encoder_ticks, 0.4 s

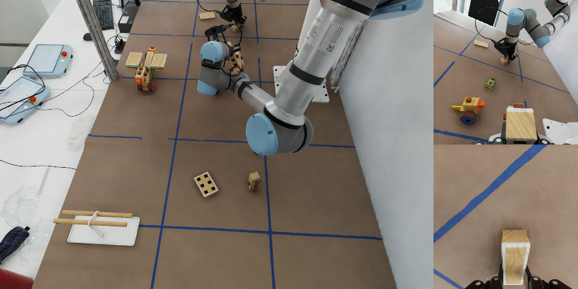R joints 35 -91 107 -91 116 3, 309 -506 20, -24 -29 -93, 77 -64 0, 31. L joints -38 -122 -85 -171 -138 -29, 371 56 230, -24 -80 -55, -92 1 39, 32. Camera 385 1124 1007, 2 -57 -82, -100 -4 0
2451,1008,3267,1012,3367,2080,31,1612,662,1081,97,474,1718,32

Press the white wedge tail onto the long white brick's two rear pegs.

2460,1004,3294,987,3369,2072,0,1612,662,1081,97,474,1718,0
